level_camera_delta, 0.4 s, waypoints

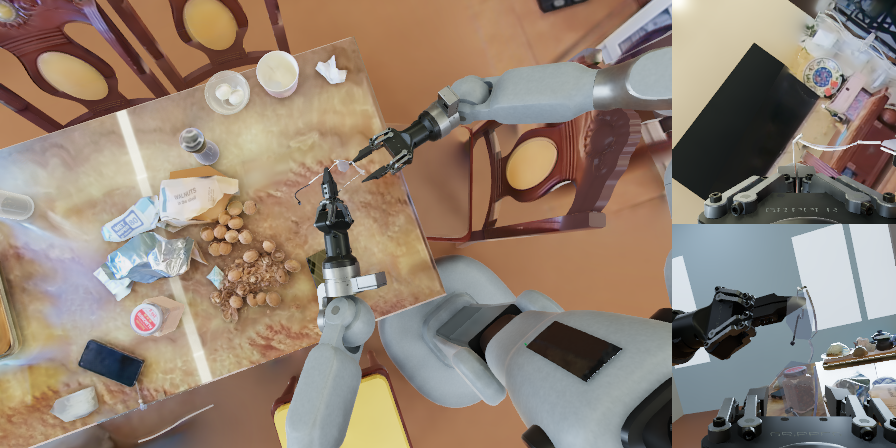R 50 850 198, -84 -1 -54, -53 23 82, 48. L -19 776 178, -14 -3 99, 58 81 10, 2. Camera 1102, 0 100 9, 100 0 0

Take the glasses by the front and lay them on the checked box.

R500500501500501498452 L500500500500500500498
